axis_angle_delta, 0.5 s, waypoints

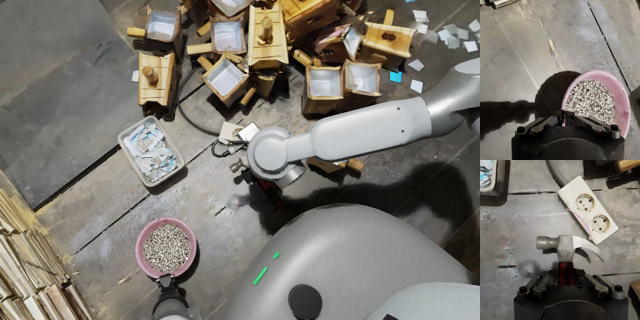R 353 -150 109, 11 -2 -99, -16 -99 0, 24. L 342 186 80, 37 -7 -93, 76 -55 34, 5. Camera 262 9 1012, 15 -17 -97, -74 -68 0

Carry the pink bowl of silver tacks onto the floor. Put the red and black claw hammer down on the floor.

right position: 0.0 1.6 -6.7; rotation: -0.02 0.02 1.00 7.8; gripper: 0.0
left position: 0.5 2.7 -2.5; rotation: 0.44 -0.04 0.90 1.1; gripper: 0.0
